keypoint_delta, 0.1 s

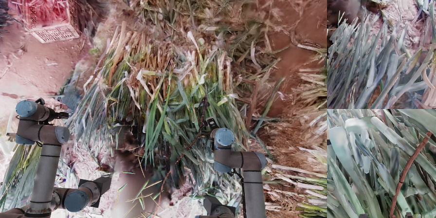R 268 1235 58, 1 100 9, -99 0 17, 43. L -609 1217 152, -1 100 -1, -100 -1 -9, 88. Camera 1937, 0 99 17, 100 0 0

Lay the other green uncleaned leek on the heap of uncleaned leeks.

done
